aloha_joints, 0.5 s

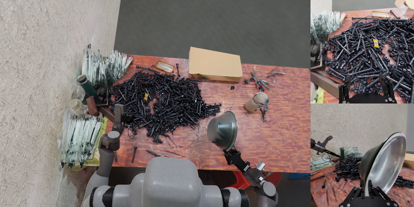R joints -55 28 36 -102 56 -23 71, 247 -329 177, 72 69 10, 69 -71 -9, 9. L joints 6 25 6 -126 -39 59 19, 469 226 128, 80 -15 -58, -16 -99 3, 70. Camera -3 33 1217, 45 2 -89, 2 -100 -1
[0.105, 0.430, 0.106, -2.193, -0.680, 1.022, 0.334, 1.00, -0.957, 0.491, 0.627, -1.779, 0.981, -0.407, 1.247, 0.13]

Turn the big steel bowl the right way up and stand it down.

[0.105, 0.430, 0.106, -2.193, -0.680, 1.022, 0.334, 1.00, -0.948, 0.646, 0.593, -1.762, 0.799, -0.659, 1.209, 0.00]
